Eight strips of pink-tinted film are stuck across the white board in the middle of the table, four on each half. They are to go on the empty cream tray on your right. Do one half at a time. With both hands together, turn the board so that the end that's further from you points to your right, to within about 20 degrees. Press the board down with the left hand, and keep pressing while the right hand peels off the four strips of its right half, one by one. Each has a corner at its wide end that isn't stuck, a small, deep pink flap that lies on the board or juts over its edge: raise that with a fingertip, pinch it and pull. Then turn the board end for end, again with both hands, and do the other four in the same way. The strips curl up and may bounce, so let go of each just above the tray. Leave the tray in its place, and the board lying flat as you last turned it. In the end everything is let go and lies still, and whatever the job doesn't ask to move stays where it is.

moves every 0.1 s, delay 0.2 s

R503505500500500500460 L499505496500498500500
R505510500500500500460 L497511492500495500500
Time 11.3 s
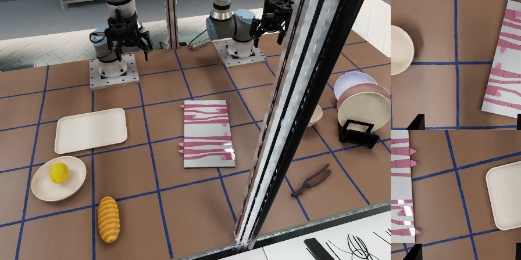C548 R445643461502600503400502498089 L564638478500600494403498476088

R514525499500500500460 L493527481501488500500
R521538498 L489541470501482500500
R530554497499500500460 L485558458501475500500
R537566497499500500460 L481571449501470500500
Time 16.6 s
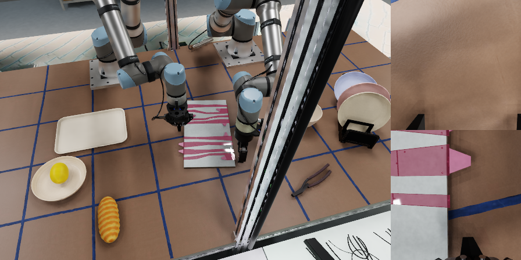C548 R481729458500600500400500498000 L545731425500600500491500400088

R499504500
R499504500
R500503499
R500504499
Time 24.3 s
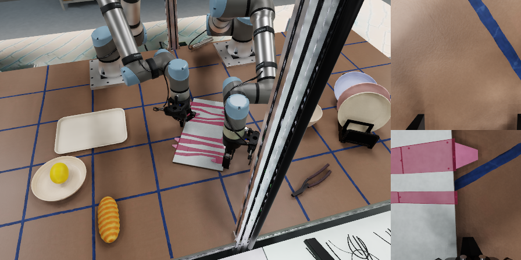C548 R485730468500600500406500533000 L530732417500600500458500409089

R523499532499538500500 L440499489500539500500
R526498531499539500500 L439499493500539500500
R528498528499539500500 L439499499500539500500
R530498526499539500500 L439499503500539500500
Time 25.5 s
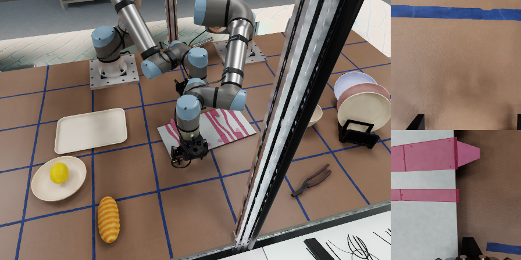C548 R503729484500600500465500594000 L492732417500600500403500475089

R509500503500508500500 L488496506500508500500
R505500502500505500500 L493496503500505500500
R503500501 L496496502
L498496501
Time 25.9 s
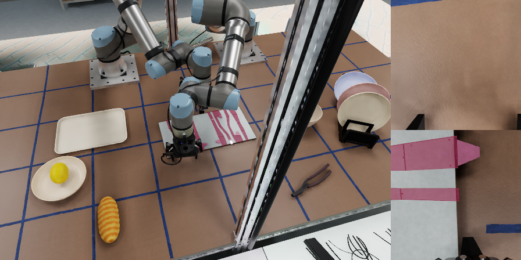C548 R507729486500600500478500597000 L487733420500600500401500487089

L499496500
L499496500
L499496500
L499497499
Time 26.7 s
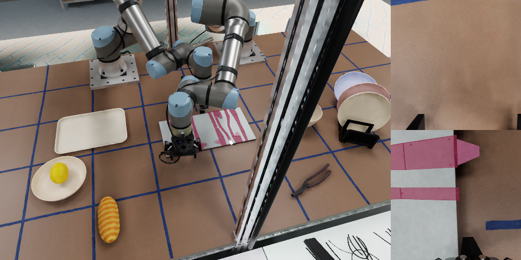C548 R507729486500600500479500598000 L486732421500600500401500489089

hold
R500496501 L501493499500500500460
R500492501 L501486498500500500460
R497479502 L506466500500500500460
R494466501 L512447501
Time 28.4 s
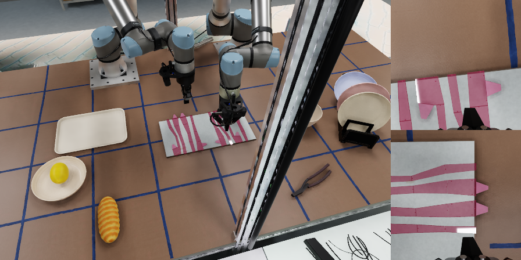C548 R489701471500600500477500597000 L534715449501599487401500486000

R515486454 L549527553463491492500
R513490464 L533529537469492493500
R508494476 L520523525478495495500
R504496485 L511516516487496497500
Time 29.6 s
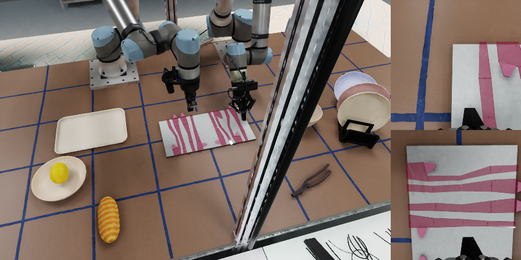C548 R494695453500600499476501597000 L554724469514582444403500475000

hold
hold
hold
hold
hold
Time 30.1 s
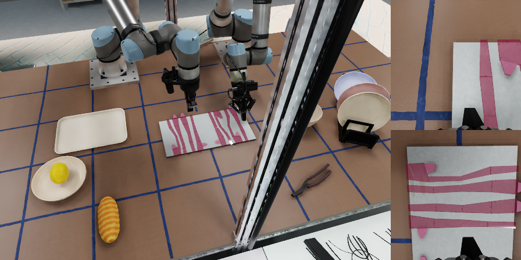C548 R494695453500600499476501597000 L554725469514582444403500475000

hold
hold
R497504497500498500536 L500500500
R493507493499496499536
R483518481496492499536 L500502500
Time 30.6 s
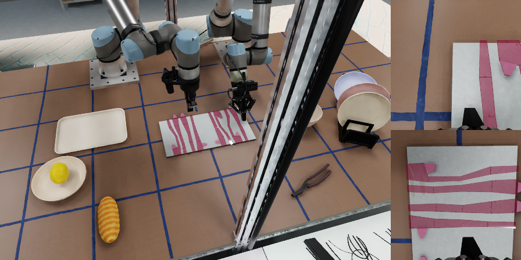C548 R494695453500600499476501597000 L554724469514582444403500475000

R473529470494488498536 L500503500
R462542458492484497521 L500505501
R453552449491481497505 L500506501
R454558450491482496500 L500507501
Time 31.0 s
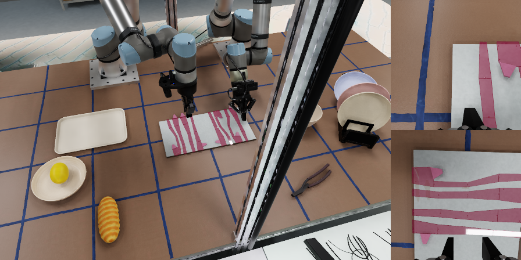C548 R490699448501600496469504595036 L554724468514582444403500475000

R457562454492483496500 L500507501
R469554467494487497500 L500505501
R479546479496491498500 L500504501
R488531488498495499500 L500503501
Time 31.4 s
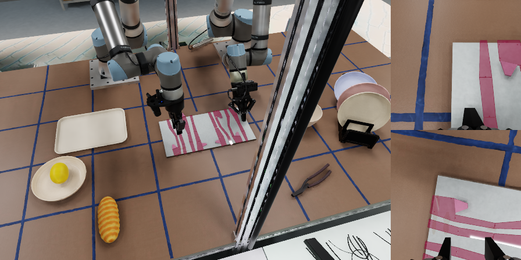C548 R479713437506599490455512589036 L554725468514582444403500475000

R494519494499497500500 L500503501
R497511497 L500503501
R499505499 L500502501
R500503499 L500502501
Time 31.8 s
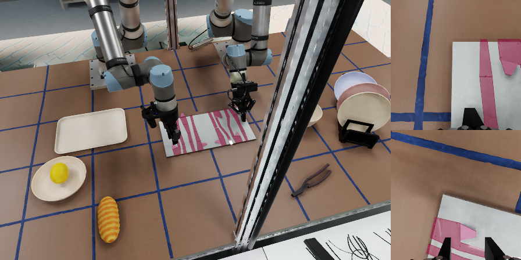C548 R476720434507599488452514587036 L554726468514582444403500475000

hold
hold
hold
hold
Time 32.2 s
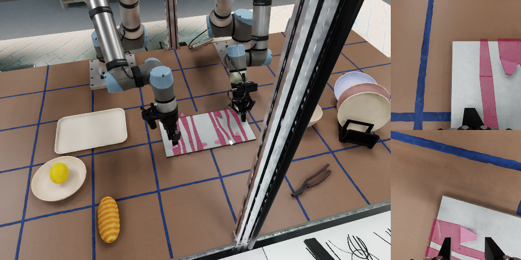C548 R476721434507599488451514586036 L554726468514581444403500475000

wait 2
R500505499
R499511498
R499516498
R500519498
R500518498
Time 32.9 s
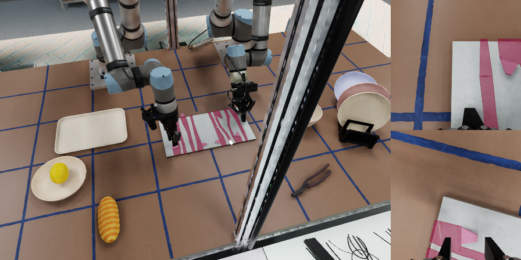C548 R476722433507599488451514586036 L554726468514581444403500475000

R501515497
R501510497
R502506496
R502503495
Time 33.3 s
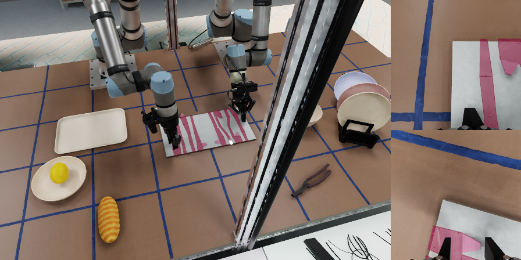C548 R476726433507599488451514586036 L554726468514581444403500475000

R503501495
R502499496
R502497497
R502495498
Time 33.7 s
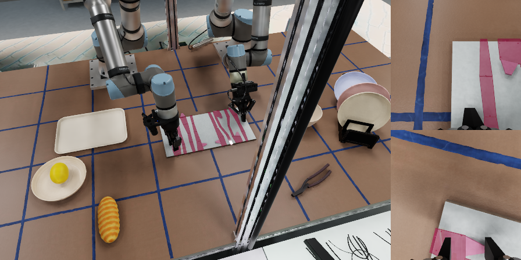C548 R477727432507599488451514586036 L554726468514581444403500475000

R502494498
R502493497
R503492496
R504492495
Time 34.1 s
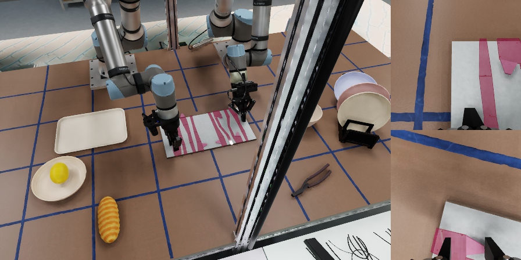C548 R477726431506599488451514586036 L554726468514581444403500475000

R504492495
R504493495
R504495495
R501498500
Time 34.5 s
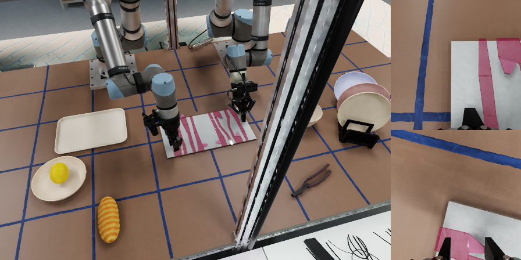C548 R478725429506599488451514586036 L554726468514581444403500475000

R499501504
R497505509
R495507512
R496505510
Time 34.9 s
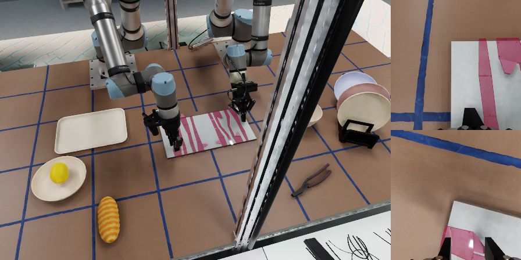C548 R478724429507599488451514586036 L554726468514581444403500475000

R497503507
R498501504
R499500502
hold
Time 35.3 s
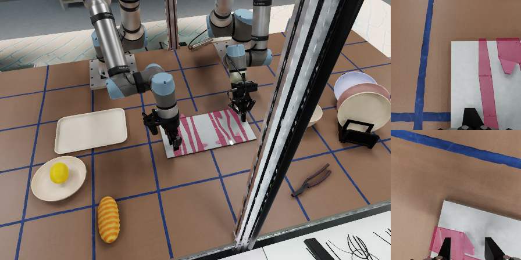C548 R477726431506599488451513586036 L554726468514581444403500475000

hold
hold
hold
hold
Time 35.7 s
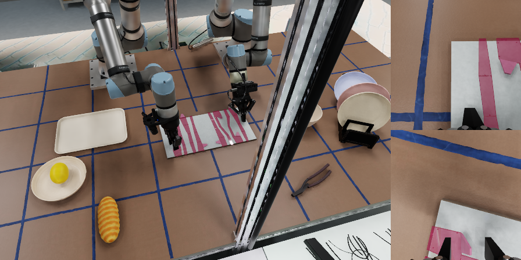C548 R477726432506599488451514586036 L554726468514581444403500475000

R500499500500500499464
R500499500500500499464
R500499500500500499464
hold
R500500500500500500479
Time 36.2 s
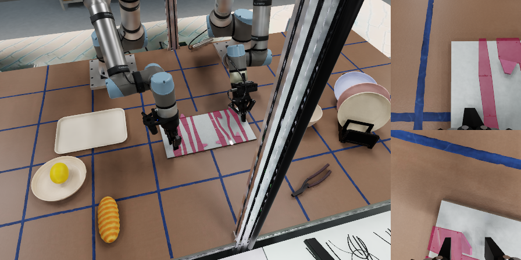C548 R477725432507599488451514586028 L554726468514581444403500475000

R500500500500500500495
R500498501
R500496501
R500491502
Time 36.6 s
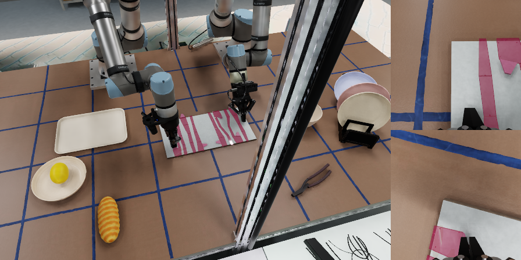C548 R477725431507599488451514586003 L554726468514581444403500475000

R499488503
R499477506
R498467509
R497454514
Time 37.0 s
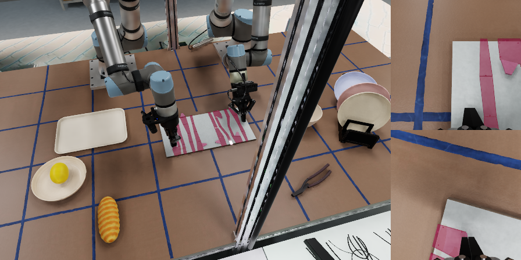C548 R477723432507599488451514586002 L554726468514581444403500475000

R496445517 L500502502
R496442519 L500502502
R496443519 L500503502
R497453516 L500502501
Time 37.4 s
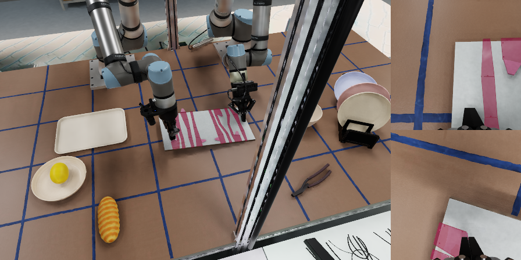C548 R476714434507599488452514586002 L554726468514581444403500475000

R498463512
R499475508
R500485505
R500492502
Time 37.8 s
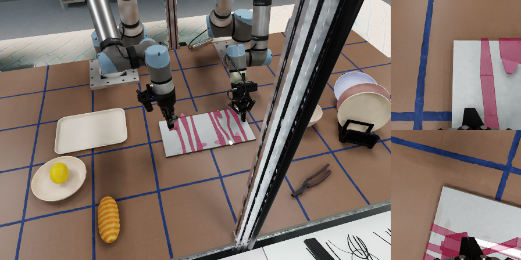C548 R475702438507599488452514586002 L554726468514581444403500475000

R501496501
R501498500
hold
hold
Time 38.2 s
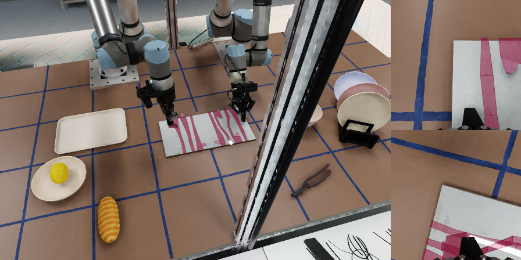C548 R475700439507599488452514586002 L554726468514581444403500475000

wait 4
R493500501
R485500501
R464498502
R445496503
R422494504
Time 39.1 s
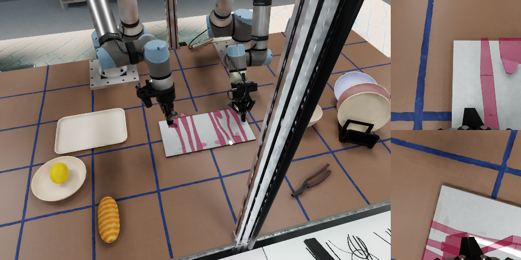C548 R473699439507599488451514586002 L554726468514581444403500475000

R406494506
R394494507
R387495507
R384496508
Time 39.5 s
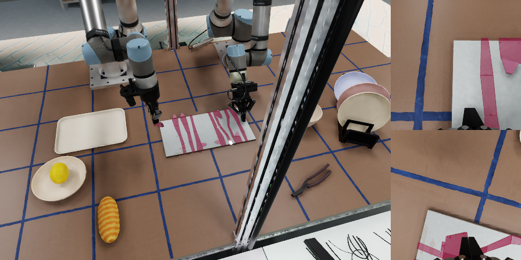C548 R454698440507599488451514586002 L554726468514581444403500475000

R382497508
R382498509
R381499509
R381500509
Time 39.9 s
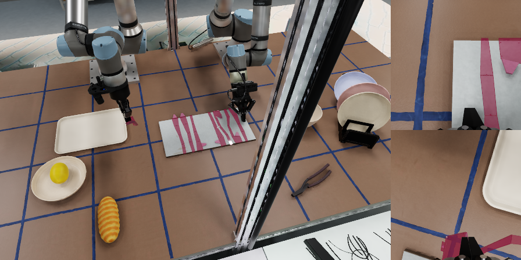C548 R426697442507599488451514586002 L554726468514581444403500475000

R381500509
R381502509
R382503509
R396521506
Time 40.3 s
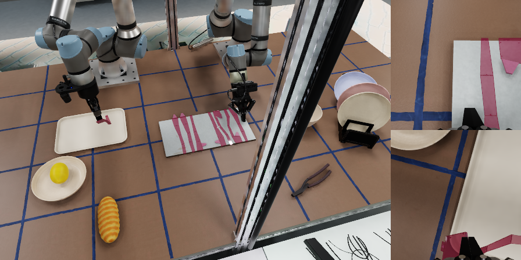C548 R401697443507599488451514586002 L554726468514581444403500475000

R411539502
R439558496
R463572490
R481566489
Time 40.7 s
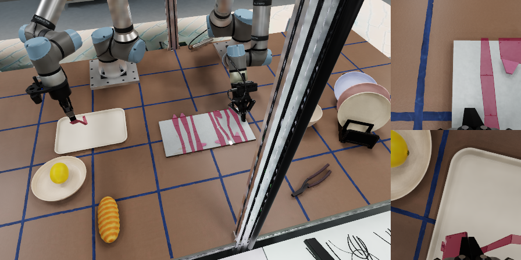C548 R375700444507599488451514586002 L554726468514581444403500475000

R493556490
R498538493
R500524496
R500513498
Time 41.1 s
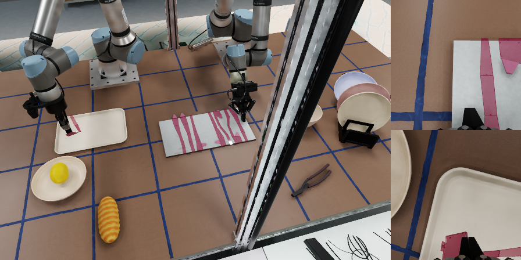C548 R369717441507599488451514586002 L554726468514581444403500475000

R501507499
R501504500
R501502500
hold
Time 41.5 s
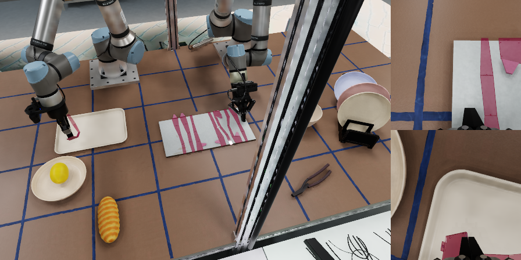C548 R369720441507599488451514586002 L554726468514581444403500475000

hold
hold
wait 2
R500499500500500500534
R499499500500500500534
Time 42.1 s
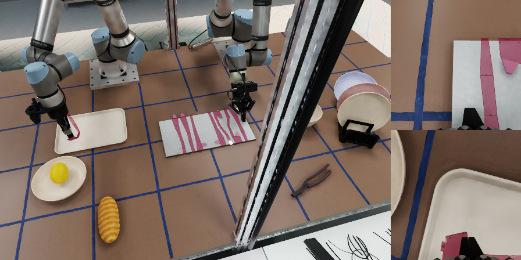C548 R369720441507599488451514586002 L554726468514581444403500475000

R499497500500500500534
R500495500500500500534
R499487500500500500520
R499481500
